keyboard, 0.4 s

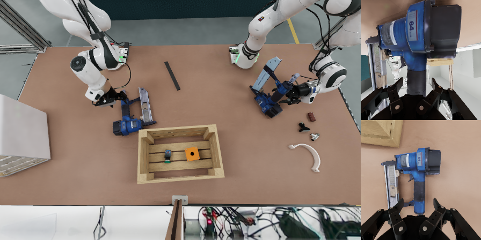R -403 817 403, 8 99 -6, -96 6 -26, 88. L 570 773 431, -98 8 -20, 19 -9 -98, 85. Camera 937, -2 94 34, 100 2 0

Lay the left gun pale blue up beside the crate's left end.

R> f1 x1 L> d2 r2 w2 i2 e21 l7
